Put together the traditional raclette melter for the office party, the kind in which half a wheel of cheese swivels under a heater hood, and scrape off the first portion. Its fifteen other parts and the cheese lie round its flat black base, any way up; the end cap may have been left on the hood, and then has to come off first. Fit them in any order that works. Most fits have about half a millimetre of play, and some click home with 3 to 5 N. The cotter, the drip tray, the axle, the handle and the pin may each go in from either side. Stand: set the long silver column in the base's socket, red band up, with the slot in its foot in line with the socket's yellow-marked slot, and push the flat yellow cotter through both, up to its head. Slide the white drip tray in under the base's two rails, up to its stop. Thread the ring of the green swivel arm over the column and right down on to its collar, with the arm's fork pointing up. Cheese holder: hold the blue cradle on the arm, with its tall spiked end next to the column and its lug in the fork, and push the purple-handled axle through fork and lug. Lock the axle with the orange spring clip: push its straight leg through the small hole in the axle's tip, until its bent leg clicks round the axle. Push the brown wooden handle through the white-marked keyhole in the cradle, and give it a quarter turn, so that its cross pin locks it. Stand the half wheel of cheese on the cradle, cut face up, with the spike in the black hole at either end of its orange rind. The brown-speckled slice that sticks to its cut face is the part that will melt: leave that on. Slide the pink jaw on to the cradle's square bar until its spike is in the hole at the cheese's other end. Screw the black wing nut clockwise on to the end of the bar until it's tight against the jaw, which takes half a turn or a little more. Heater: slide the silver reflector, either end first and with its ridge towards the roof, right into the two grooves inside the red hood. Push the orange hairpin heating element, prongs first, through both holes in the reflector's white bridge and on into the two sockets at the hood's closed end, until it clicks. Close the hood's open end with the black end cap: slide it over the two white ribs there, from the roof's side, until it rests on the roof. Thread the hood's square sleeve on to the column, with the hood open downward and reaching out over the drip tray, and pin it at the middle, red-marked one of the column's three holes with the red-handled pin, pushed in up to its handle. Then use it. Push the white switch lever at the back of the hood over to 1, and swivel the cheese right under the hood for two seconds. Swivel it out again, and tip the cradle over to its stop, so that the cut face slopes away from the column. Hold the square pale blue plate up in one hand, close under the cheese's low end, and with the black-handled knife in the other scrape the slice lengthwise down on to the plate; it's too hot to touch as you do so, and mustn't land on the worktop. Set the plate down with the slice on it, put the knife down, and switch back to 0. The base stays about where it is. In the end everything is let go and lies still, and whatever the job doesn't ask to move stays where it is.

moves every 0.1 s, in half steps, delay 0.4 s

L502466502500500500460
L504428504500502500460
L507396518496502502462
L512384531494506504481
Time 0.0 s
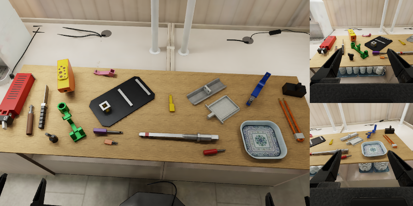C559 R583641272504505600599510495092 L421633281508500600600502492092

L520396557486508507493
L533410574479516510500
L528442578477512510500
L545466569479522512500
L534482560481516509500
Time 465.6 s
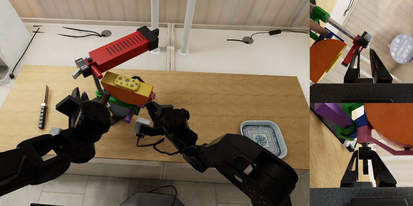C559 R497654345452531582522414546024 L450615333471526592446416507018

R494498502
R494498500
R500500500
hold
hold
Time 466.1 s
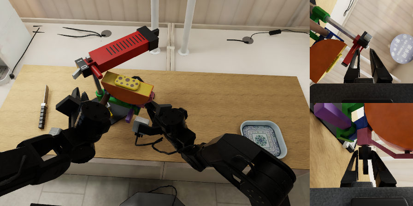C559 R496654346453531583523414545024 L450615333471526592446416507018

hold
R500498502492500503490
R502496504484500507490
R502494502476498508490
R502494502472498508490
R502494502473498510490
R502494504475500510490
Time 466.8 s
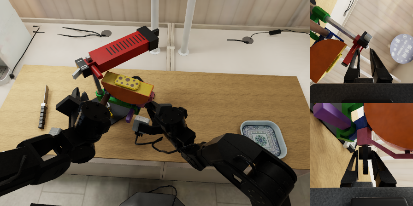C559 R496654346452534581525417550024 L450615333471526592446416507018

R502496504475500510490
R502496504473498510490
R502496504472498508490
R502498506472500508490
R502498506473500510490
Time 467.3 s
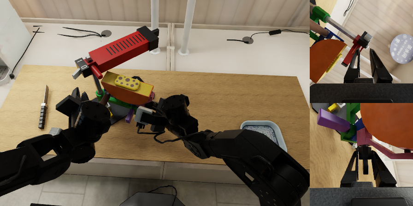C559 R496655346446548569530435569024 L450615333471526592446416507018

R505498508473500510490
R504498506472500508490
R502498506474500508490
R502498506475500510490
R504498506473500510490
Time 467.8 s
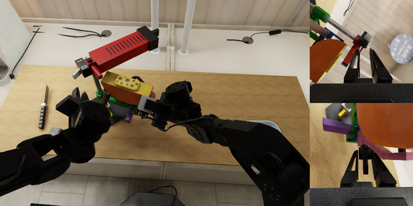C559 R496655345440560553533458584024 L450615333471526592446416507018

R505498508472500508490
R505498508474500508490
R505498508475500510490
R505498508473500510490
R505498508472500508490
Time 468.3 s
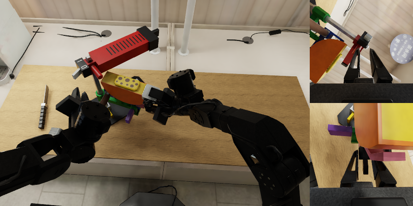C559 R495655345433566536534483593024 L450615333471526592446416507018

R505498508474500508490
R505498508475500510490
R505498508475500510490
R505498508474500508490
R505498508474500508490
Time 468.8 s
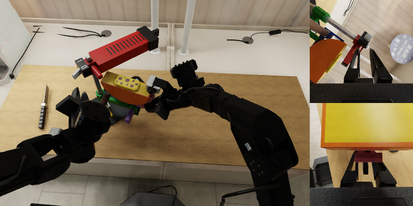C559 R495655344428566519532508594024 L450615333471526592446416507018

R505498508480500505490
R505498508484502505490
R505498508492502503490
R505500508
R504500506
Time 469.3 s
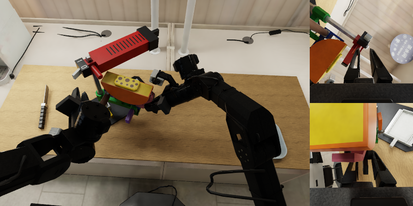C559 R495655344421562501528534590024 L450615333471526592446416507018

R504500504
R506500506
R504498506
R504500504
R504500502
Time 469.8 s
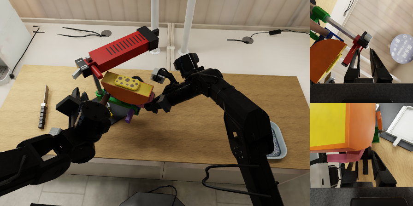C559 R495655344421561498527539588024 L450615333471526592446416507018

R502498504
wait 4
R500500500500500500533
R500500500500500500533
R500498498500500500522
hold
hold
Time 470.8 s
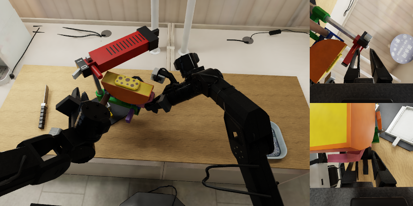C559 R495655344421561498528538588033 L450615333471526592446416507018

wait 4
R520484501504500500500
R542468499506500500500
R538470497520500497500
R526482496534502494500
R513496489537500491500
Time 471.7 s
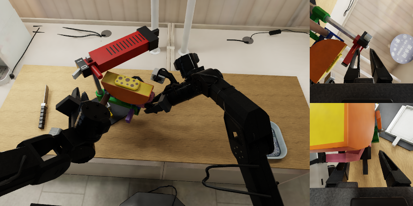C559 R496655344421561498527538589055 L450615333471526592446416507018

R509500481535498491500
R507504483535500491500
R507504485537500491500
R505504484537500491500
R505504484536500493500
